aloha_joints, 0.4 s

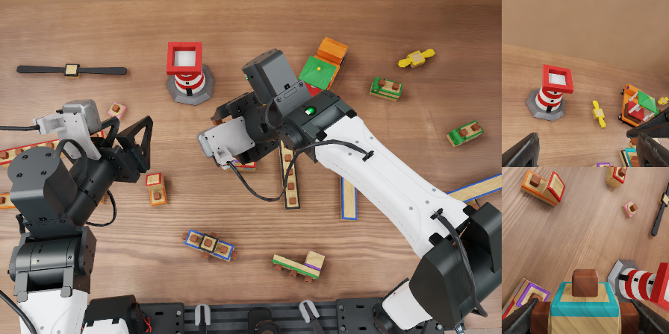R joints 36 98 82 -39 -23 -81, 322 57 190, 20 62 -76, 78 37 51, 57. L joints 4 45 42 -17 25 -17, 300 198 286, 88 -36 -32, -21 -89 41, 63. Camera 27 25 885, 31 -2 -95, -3 -100 1
[0.065, 0.792, 0.730, -0.292, 0.438, -0.293, 0.66, 0.627, 1.714, 1.424, -0.682, -0.401, -1.422, 0.60]

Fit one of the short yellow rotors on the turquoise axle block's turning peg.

[-0.127, 0.974, 0.757, -0.193, 0.802, -0.527, 0.66, 0.538, 1.512, 1.318, -0.551, -0.489, -1.202, 0.18]
